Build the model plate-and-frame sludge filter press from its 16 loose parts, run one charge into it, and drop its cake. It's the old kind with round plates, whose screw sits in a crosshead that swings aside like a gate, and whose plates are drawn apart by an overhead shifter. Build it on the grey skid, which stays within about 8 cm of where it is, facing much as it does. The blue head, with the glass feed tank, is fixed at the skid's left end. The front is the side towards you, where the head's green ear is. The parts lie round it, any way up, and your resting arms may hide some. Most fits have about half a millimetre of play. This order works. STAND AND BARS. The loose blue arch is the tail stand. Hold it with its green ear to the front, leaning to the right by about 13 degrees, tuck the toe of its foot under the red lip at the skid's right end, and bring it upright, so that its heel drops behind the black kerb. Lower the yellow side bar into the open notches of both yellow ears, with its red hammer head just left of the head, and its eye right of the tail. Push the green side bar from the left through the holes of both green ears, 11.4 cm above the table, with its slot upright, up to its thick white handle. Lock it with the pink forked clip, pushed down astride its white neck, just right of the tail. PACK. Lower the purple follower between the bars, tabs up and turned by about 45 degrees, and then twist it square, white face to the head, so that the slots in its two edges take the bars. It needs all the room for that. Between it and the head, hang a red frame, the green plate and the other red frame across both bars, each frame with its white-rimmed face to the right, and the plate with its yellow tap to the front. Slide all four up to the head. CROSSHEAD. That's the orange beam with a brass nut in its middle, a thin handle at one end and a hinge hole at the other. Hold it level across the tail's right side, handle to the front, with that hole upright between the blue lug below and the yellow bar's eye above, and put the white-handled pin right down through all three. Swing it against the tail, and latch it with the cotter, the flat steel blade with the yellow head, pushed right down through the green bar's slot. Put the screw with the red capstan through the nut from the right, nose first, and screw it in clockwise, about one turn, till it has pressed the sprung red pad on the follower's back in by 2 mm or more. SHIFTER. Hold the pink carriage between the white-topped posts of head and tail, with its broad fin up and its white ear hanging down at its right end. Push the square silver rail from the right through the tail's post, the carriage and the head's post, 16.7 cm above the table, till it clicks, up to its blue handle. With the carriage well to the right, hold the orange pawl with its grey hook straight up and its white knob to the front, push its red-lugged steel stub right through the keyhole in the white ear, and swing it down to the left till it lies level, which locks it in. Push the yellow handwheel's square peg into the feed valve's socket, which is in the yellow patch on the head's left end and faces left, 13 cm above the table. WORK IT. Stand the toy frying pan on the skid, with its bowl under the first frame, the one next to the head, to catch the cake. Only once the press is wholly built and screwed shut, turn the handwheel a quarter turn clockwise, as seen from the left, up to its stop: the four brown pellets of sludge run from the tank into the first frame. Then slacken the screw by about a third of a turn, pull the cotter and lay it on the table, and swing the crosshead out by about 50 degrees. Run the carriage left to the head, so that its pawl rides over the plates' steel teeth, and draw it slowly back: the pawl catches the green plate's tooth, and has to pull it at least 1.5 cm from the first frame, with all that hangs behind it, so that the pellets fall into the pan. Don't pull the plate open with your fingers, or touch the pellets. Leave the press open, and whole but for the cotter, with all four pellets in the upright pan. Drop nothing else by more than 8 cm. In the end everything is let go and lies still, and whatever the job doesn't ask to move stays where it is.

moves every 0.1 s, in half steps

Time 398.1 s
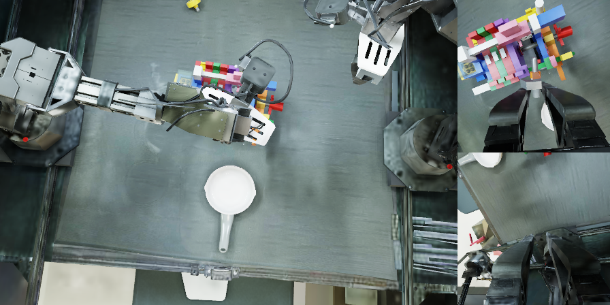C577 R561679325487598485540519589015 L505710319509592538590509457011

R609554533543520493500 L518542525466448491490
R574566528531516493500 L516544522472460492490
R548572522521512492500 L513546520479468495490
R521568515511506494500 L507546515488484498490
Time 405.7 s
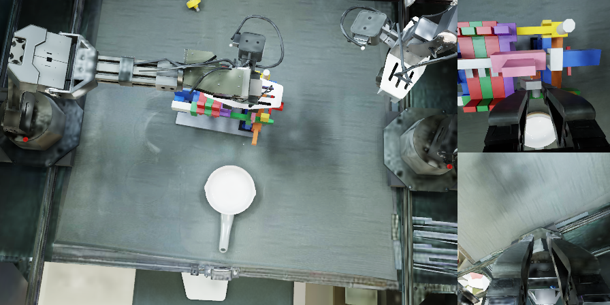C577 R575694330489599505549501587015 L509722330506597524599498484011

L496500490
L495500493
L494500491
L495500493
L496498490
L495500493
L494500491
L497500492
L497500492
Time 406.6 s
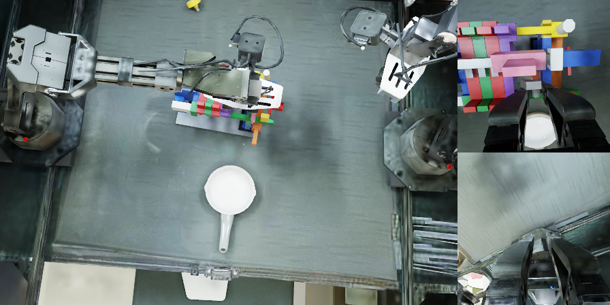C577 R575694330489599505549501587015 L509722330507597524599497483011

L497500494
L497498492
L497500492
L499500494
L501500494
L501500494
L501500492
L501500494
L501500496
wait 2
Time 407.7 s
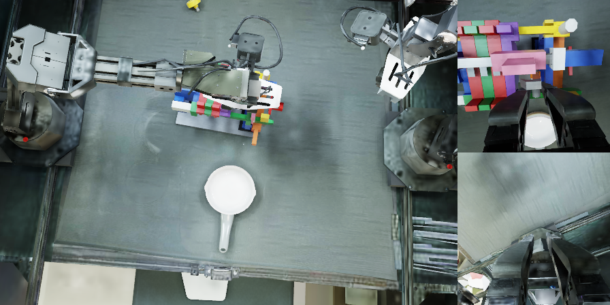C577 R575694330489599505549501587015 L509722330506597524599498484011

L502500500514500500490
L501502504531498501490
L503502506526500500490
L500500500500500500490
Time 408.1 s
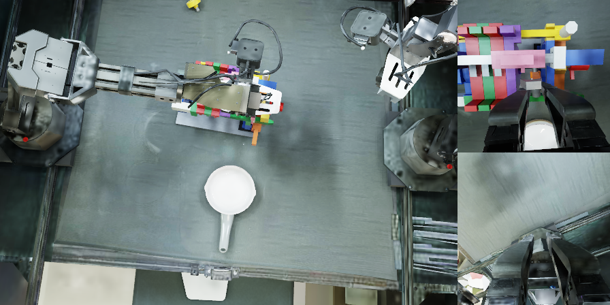C577 R575694330489599505549501587015 L509723330505594534599500485011

L500500500500500500490
hold
hold
hold
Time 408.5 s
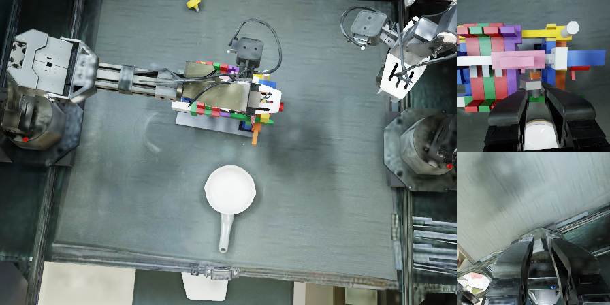C577 R575694330489599505549501587015 L508723330505594534599500485011

hold
hold
L504498497504502499490
L507498495508504501490
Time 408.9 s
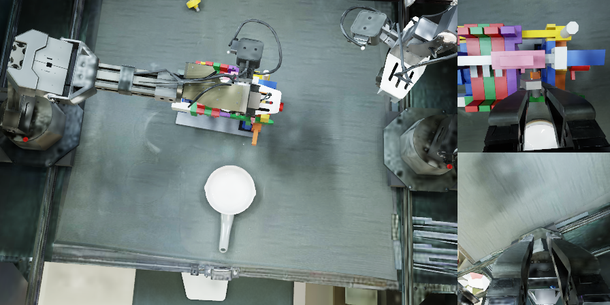C577 R575694330489599505549501587015 L508723330505594535599500485011

L508498497507502495490
L508496499502502489490
L506498499500502490490
L504494501
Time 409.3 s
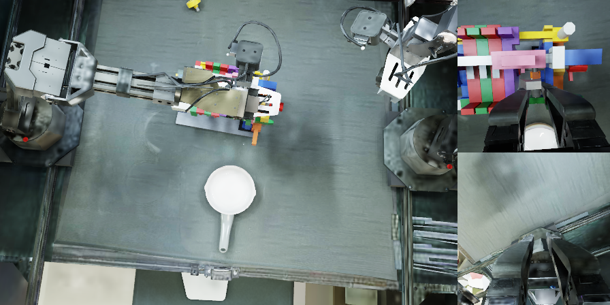C577 R575694330489599505549501587015 L509723331508592537599497484011

L501494504501500508490
L499494508503500518490
L502496510503500516490
L506494511501500506490
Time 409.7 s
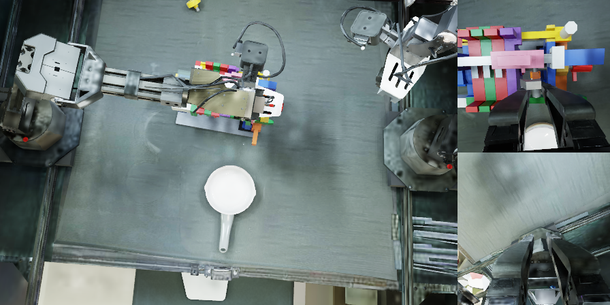C577 R575694330489599505549501587015 L508723331502592538599505484011

L508496513498500490490
L511494514496500478490
L504496513498500488490
L503496516500498502490
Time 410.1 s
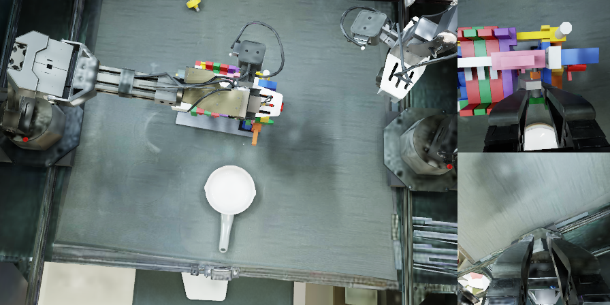C577 R575694330489599505549501587015 L510723330508592537598498483011

L499494518
L503494518
L505496517
L505496517
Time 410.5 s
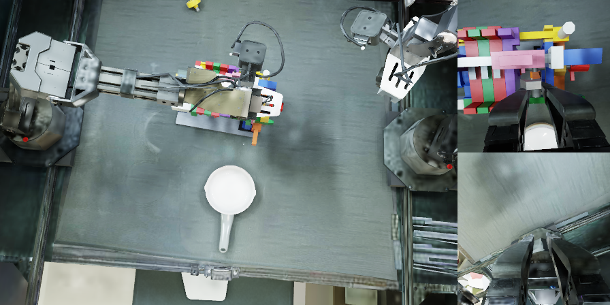C577 R575694330489599505549501587015 L509723331505593538599501483011

L505496515
L505496515
L505496517
L505496515
L504498512
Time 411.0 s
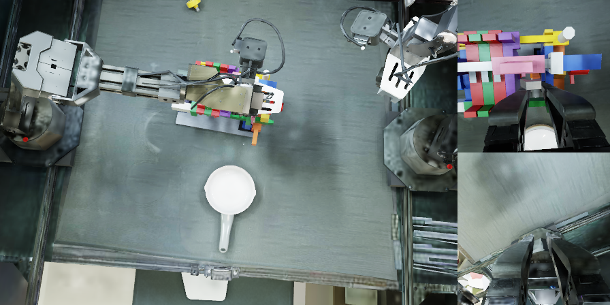C577 R575694330489599505549501587015 L509723332505593537599501484011

L503498506
L502498502
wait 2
L502500500501502492490
L501502494499504484490
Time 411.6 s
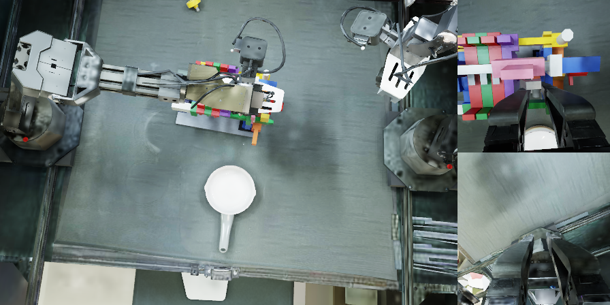C577 R575694330489599505549501587015 L510723333507592538599499483011

L499500494496504478490
L499502494494504475490
L499500492494504475490
L499502494494504475490
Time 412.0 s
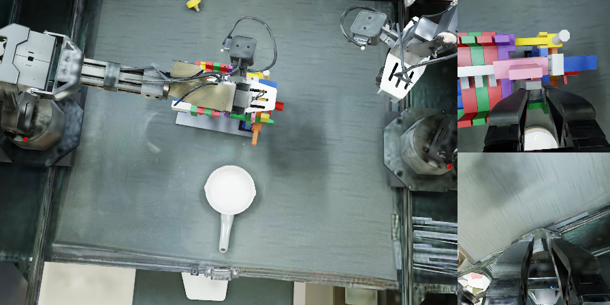C577 R575694330489599505549501587015 L510723332521591536597485482011

L497500494494504475490
L497500494494504475490
L497502494494504477490
L497500494494504477490
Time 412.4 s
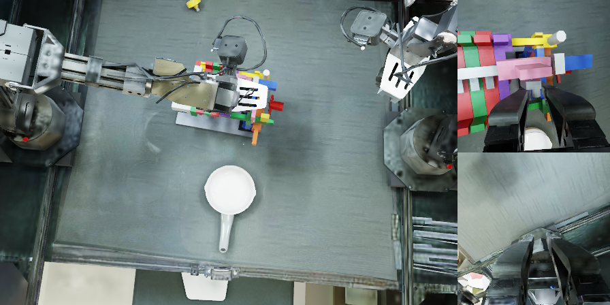C577 R575694330489599505549501587015 L511723332535588533593471480011

L497500496494504475490
L495502497494504475490
L497500492494504475490
L495502495494504477490
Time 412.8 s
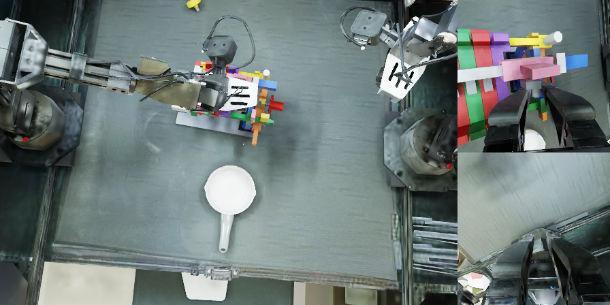C577 R575694330489599505549501587015 L511723332548582530588456479011

L493502495495502485490
L493500497497502492490
L493502495
L493502495
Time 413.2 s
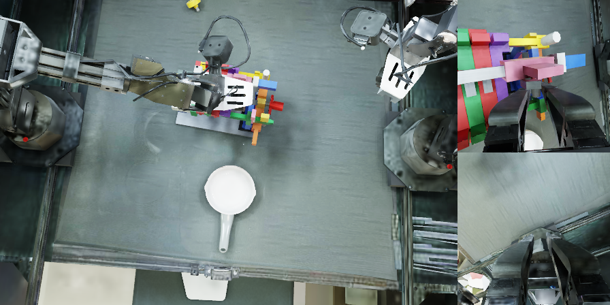C577 R575694330489599505549501587015 L511723332553580529585452479011

L493502495
L493500497
L493500495
L495504497
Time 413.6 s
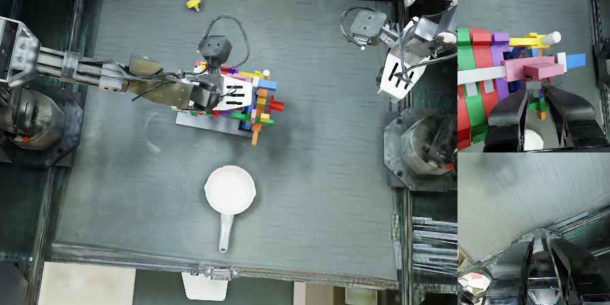C577 R575694330489599505549501587015 L511723332553580529585451479011

L495502497
L497502496
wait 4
L500502498498500502514
L500502498498500502511
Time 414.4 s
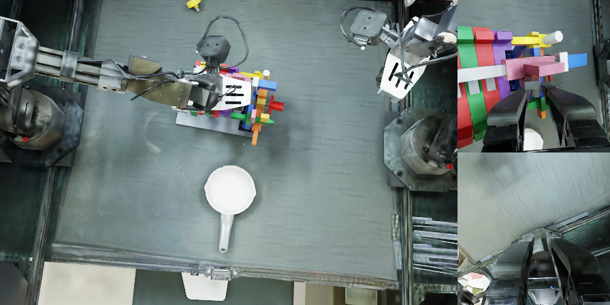C577 R575694330489599505549501587015 L510723332552580528585452480017

L502502500500500500508
L504498497
hold
hold
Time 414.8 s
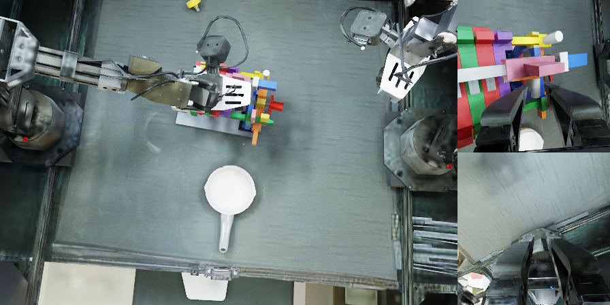C577 R575694330489599505549501587015 L510723332553580528585451480021

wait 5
L491486493
L482472487502500500500
L475462482
L470462479
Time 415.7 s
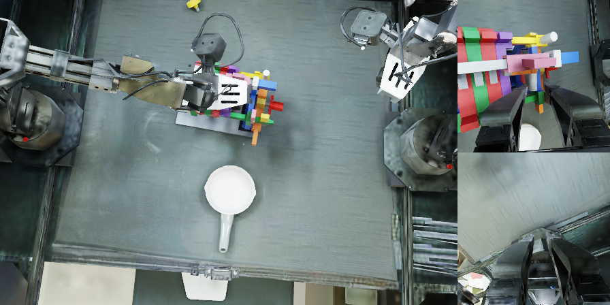C577 R575694330489599505549501587015 L508717331553579529585451480021

L477478486
L485496492
L491508495
L493508495
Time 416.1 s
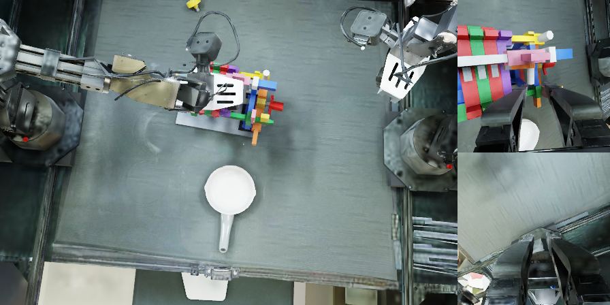C577 R575694330489599505549501587015 L507714330554579529584450480021

L493510497
L493508497
L493508497
L495504497
L497504496
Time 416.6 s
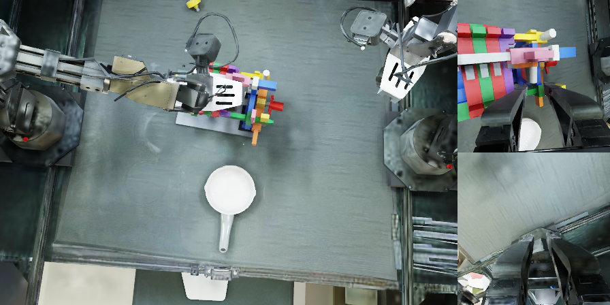C577 R575694330489599505549501587015 L506715329553580529585451480021

hold
hold
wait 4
L497476496502500500531
L493454495504498499531
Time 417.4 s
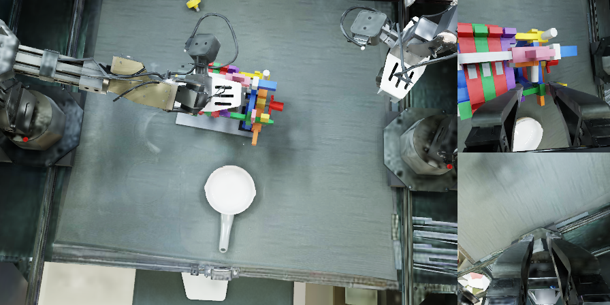C577 R575694330489599505549501587015 L505714329552580530585452479041

L485416494504498497518
L479390493502498498500
L469390533499482506500
L459402574497466517500
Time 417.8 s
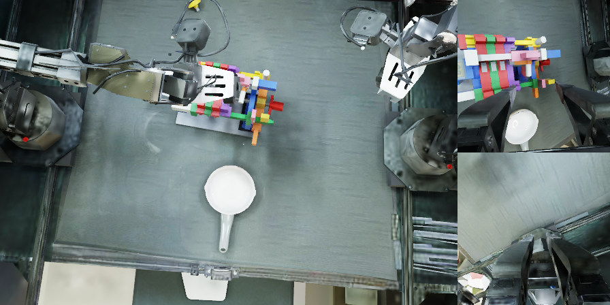C577 R575694330489599505549501587015 L500698330548581533588456482051

L461454618494450525500
L464496652493438530500
L466536662493436534500
L463550658491438534500
